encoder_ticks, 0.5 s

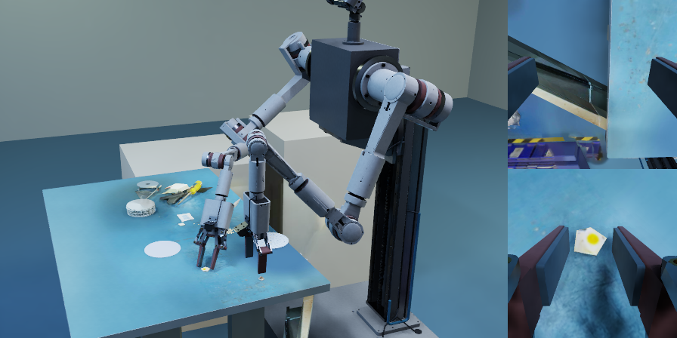R joints 145 -102 -145 -57 36 64 3, 545 168 17, 38 45 -81, 76 -65 0, 33. L joints -115 -85 102 -112 -13 134 -20, 478 408 127, 2 0 -100, 3 -100 0, 78. Camera 945 1676 883, -32 -88 -34, -94 34 0
3702,892,396,1399,2461,2774,2086,33,745,1076,3207,770,1905,3574,1824,78

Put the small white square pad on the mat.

3714,892,408,1376,2461,2805,2094,48,745,1076,3207,770,1905,3574,1824,78
